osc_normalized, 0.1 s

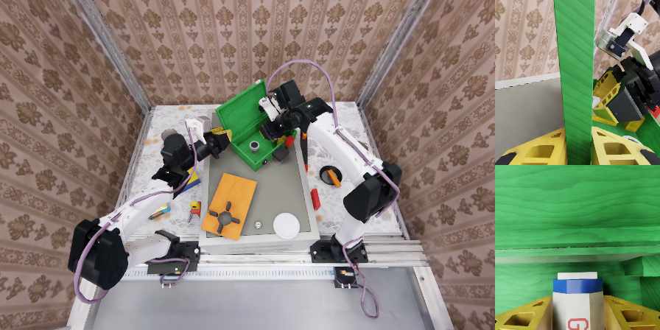R 387 -54 245, 43 40 -81, 67 -74 -1, 32. L 336 89 295, 67 -75 0, -69 -62 37, 13. Camera -108 3 845, 50 3 -87, 0 -100 -3

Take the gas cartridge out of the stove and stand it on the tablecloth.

[-0.003, -0.001, 0.020, -0.005, 0.012, 0.000, 1.00, 0.000, 0.000, 0.000, 0.000, 0.000, 0.000, 1.00]
